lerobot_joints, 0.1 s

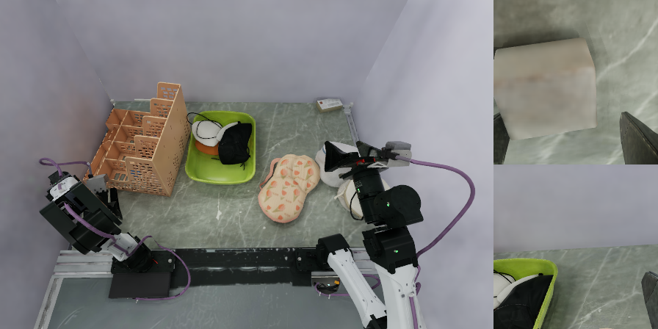R joints 14 23 55 -21 6 10, 191 -270 430, 97 13 20, 18 -96 -20, 90. L joints 48 85 43 -46 13 37, 149 445 31, 21 -11 -97, 17 -97 15, 66. Camera -188 1 957, 52 -4 -85, -2 -100 4
{"right_j1.pos": 14.2, "right_j2.pos": 22.9, "right_j3.pos": 55.3, "right_j4.pos": -21.4, "right_j5.pos": 5.5, "right_j6.pos": 10.4, "right_grip.pos": 100, "left_j1.pos": 47.8, "left_j2.pos": 84.6, "left_j3.pos": 43.2, "left_j4.pos": -45.5, "left_j5.pos": 13.1, "left_j6.pos": 37.4, "left_grip.pos": 73}

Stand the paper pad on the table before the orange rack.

{"right_j1.pos": 14.2, "right_j2.pos": 22.9, "right_j3.pos": 55.3, "right_j4.pos": -21.4, "right_j5.pos": 5.5, "right_j6.pos": 10.4, "right_grip.pos": 100, "left_j1.pos": 47.2, "left_j2.pos": 82.6, "left_j3.pos": 52.9, "left_j4.pos": -53.6, "left_j5.pos": 11.5, "left_j6.pos": 37.4, "left_grip.pos": 74}
